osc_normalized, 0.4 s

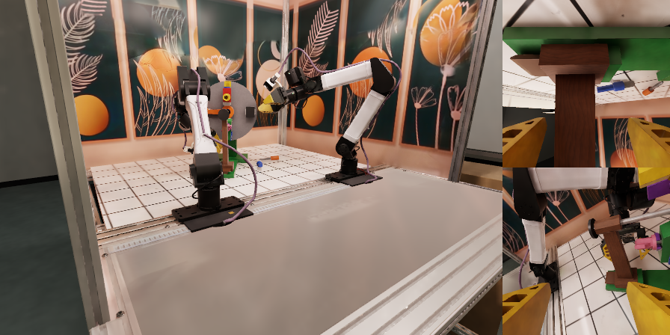R 235 -51 279, 19 94 -27, 87 -29 -40, 69. L 335 100 106, -37 -61 -70, 84 -54 3, 73. Camera -667 608 328, 80 -54 -26, -55 -83 0

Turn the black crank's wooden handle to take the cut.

[0.133, -0.121, 0.291, 0.172, 0.160, -0.074, -0.51, -0.033, 0.179, 0.024, -0.071, -0.200, -0.065, -0.59]
